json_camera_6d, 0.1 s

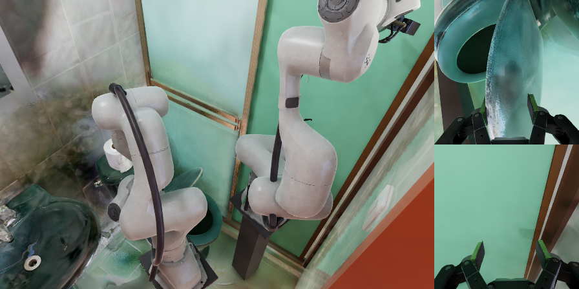R 428 -307 740, 67 -21 71, 68 55 -48, 87. L -246 278 1407, 37 9 92, -37 -90 24, 64. Camera 1137, 5 -69 -73
{"right": {"position": [0.428, -0.307, 0.740], "rotation": [0.296, -0.807, -0.511, 0.683, 0.553, -0.477], "gripper": 0.087}, "left": {"position": [-0.246, 0.278, 1.407], "rotation": [-0.851, 0.430, 0.303, -0.368, -0.898, 0.240], "gripper": 0.064}}

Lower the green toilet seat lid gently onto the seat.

{"right": {"position": [0.428, -0.308, 0.740], "rotation": [0.296, -0.807, -0.511, 0.683, 0.553, -0.478], "gripper": 0.088}, "left": {"position": [-0.223, 0.327, 1.441], "rotation": [-0.847, 0.262, 0.463, -0.177, -0.960, 0.218], "gripper": 0.074}}
